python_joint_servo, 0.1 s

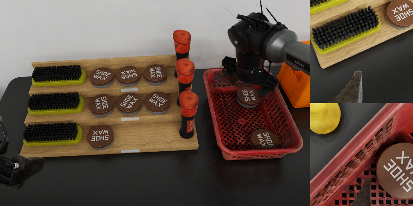R joints 21 129 -110 -22 68 73, 487 -207 64, 24 -25 -94, -72 -70 0, 75. L joints 26 57 -37 -41 53 68, 246 291 163, 56 -28 -78, -44 -90 1, 82. Camera 0 34 569, 66 2 -75, -3 -100 -4
right.servo_j([0.360, 2.252, -1.924, -0.379, 1.184, 1.270])
right.gripper.move(0.075)
left.servo_j([0.453, 0.991, -0.640, -0.717, 0.924, 1.180])
left.gripper.move(0.082)

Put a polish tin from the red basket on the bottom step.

right.servo_j([0.344, 2.290, -1.981, -0.357, 1.227, 1.270])
left.gripper.move(0.083)
